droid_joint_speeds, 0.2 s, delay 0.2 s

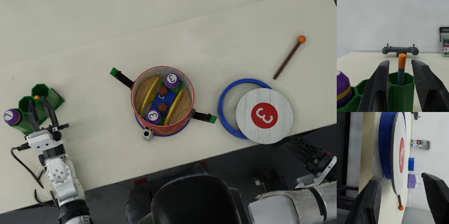R joints -2 -87 83 23 -34 -22 -90, 127 -303 45, 81 54 -22, 22 6 97, 42. L joints -9 29 2 18 -31 -31 -3, 356 279 121, 97 6 25, 6 -100 0, 25. Camera 86 30 932, 21 -5 -98, -24 -97 0

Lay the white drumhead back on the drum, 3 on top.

[0.03, 0.03, -0.04, 0.05, -0.01, -0.01, 0.00, 0.49, 0.00, 0.00, 0.00, 0.00, 0.00, 0.00, 0.00, 0.68]
